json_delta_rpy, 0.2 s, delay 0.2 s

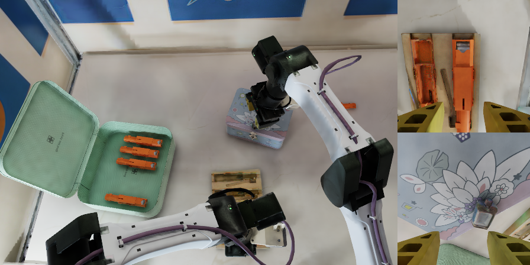R 439 -54 117, 4 28 -96, -92 -36 -15, 39. L 126 -24 67, 1 -18 -98, -100 -4 0, 33. Camera 11 7 856, 45 11 -89, 5 -99 -10

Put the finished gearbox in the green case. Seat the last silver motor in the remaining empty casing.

{"right": {"position": {"x": -3.4, "y": -2.0, "z": 3.2}, "rotation": {"roll": 0.5, "pitch": 1.2, "yaw": -1.9}}, "left": {"position": {"x": 0.5, "y": 0.2, "z": -6.5}, "rotation": {"roll": 0.0, "pitch": 0.1, "yaw": -0.5}}}
